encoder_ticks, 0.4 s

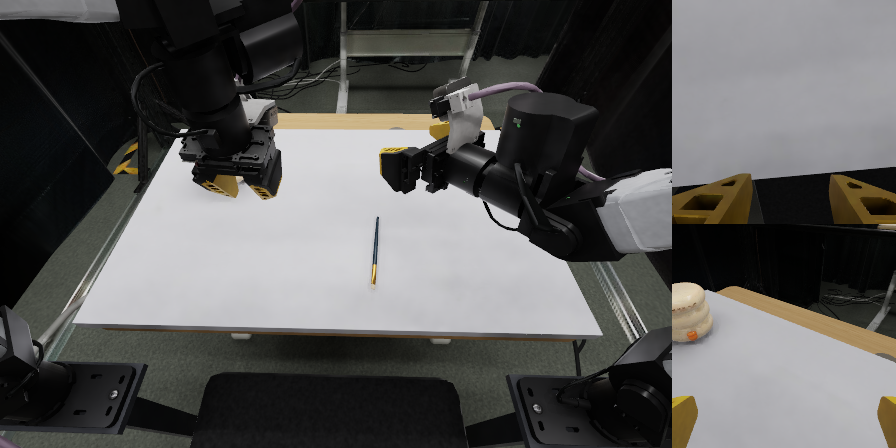R joints 33 80 24 43 -2 -1, 328 -127 168, 79 57 -22, 58 -81 0, 93. L joints -48 100 90 -76 -2 -41, 229 105 166, 8 -2 -100, -11 -99 1, 37. Camera -58 -26 463, 61 3 -79, 3 -100 -1
2424,2963,2325,2537,2021,2037,93,1499,3187,3067,1186,2025,1578,37

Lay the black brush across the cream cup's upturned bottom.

2310,2771,2250,2419,1926,2015,94,1438,3320,3179,1199,2007,1515,38
